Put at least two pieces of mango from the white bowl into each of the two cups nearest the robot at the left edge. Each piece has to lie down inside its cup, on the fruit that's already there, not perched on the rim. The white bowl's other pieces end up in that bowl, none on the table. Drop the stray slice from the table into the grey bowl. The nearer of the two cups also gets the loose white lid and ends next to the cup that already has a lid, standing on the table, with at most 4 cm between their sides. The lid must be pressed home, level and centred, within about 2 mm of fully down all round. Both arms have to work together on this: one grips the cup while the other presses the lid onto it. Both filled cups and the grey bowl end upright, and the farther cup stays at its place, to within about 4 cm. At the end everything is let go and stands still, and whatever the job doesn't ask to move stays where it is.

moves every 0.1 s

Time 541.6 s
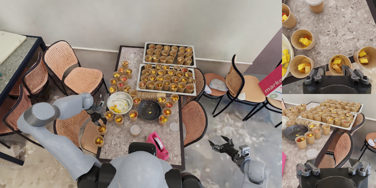C556 R618760345478557579596497529090e606728205 L433795384522597487462496408042e392661326

L513479527
L502494511
L499501499
hold
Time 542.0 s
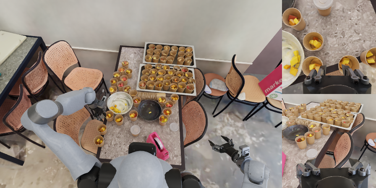C556 R618760345478557579596497529090e606728205 L437790391522597488461497408042e396660330

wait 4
L499500503e501500502
L496501511499500502500e505503508
L493501522499500505500e510507517
L494502533499499506500e516511525
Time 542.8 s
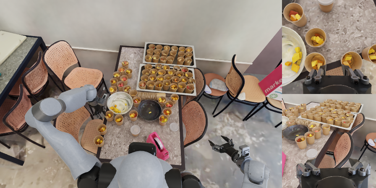C556 R618760345478557579596497529090e606728205 L435790396517597486462494408042e399662334

L496504540498499506500e520517532
L502506543497498506500e524523536
L509508545496498505500e527529538
L518511542495498503500e529535537
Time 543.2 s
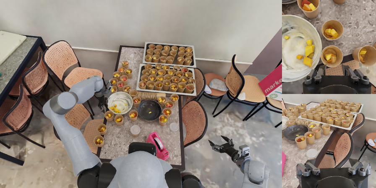C556 R618760345478557579596497529090e606728205 L437793412510597480464485408042e409671347

L524515537495497501500e529539534
L528517530495496499500e528541530
L530519523495496498500e526541525
L529519516494496498500e524539520
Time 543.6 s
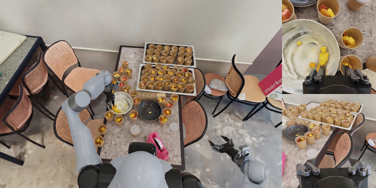C556 R618760345478557579596497529090e606728205 L447799421511596473468478408042e419685358

L526517509494497498500e521535515
L520513506496497498500e515526509
L512508504498497498500e508515504
L505503503e503505501
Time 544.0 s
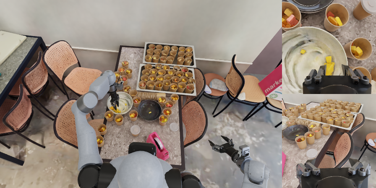C556 R618760345478557579596497529090e606728205 L456805423515593467471472408042e426697362

hold
hold
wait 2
L506509498500495498494
L512516498500491497494
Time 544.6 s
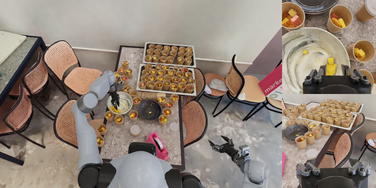C556 R618760345478557579596497529090e606728205 L457807424518593468475473407039e426698362

L509516496499493497488
L506514497499498498490
L502513500500499499493
L502513501
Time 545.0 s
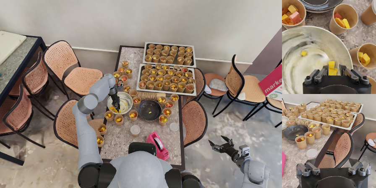C556 R618760345478557579596497529090e606728205 L459813422522592468479472406028e426702363

L502510501e507503502
L502508501e508501502
L498506501
L499505502
